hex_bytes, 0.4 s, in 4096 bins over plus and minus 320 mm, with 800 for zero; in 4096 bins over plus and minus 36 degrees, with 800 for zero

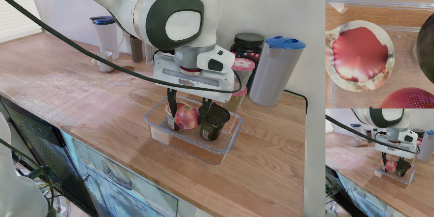R 70 348 418, -1 100 0, 89 1 -46, 68. Camera 463, 0 61 79, 100 0 0

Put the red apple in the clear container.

7FC801942800800800470
